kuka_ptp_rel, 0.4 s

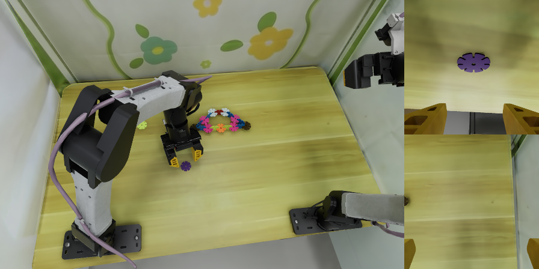R joints -13 77 97 -84 -5 -12, 270 -358 303, 45 -1 -89, 0 -100 1, 94. L joints -38 117 82 -75 24 -48, 196 77 53, -49 -12 -86, 25 -97 0, 46. Camera -53 84 726, 44 -8 -90, -10 -99 5

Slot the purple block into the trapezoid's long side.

L: PTP_REL {A1 0.15, A2 2.26, A3 -1.18, A4 3.29, A5 0.06, A6 0.63}
L: GRIP(46.0)
